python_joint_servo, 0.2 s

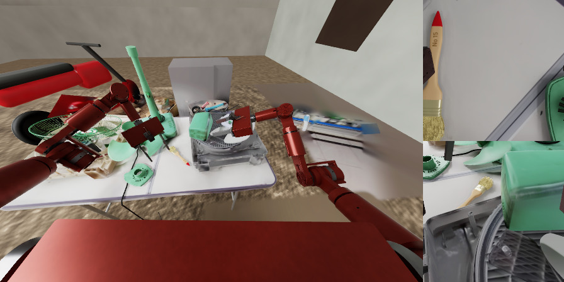R joints 157 -89 -100 -54 69 88 -55, 576 -23 222, 16 88 -44, 98 -17 0, 94. L joints -152 -71 139 -69 -84 107 86, 484 273 124, -33 -38 -86, -76 65 1, 94. Torso joints 589. Base. Head 0 46. Camera 111 2 609, 69 0 -72, 1 -100 0
right.servo_j([2.732, -1.558, -1.752, -0.944, 1.211, 1.532, -0.964])
right.gripper.move(0.094)
left.servo_j([-2.653, -1.245, 2.424, -1.205, -1.470, 1.866, 1.506])
left.gripper.move(0.094)
torso.move(0.589)
base.move(0.000, 0.000, 0.000)
head.move(0.000, 0.797)

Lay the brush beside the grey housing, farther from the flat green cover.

base.move(0.010, -0.001, -0.003)
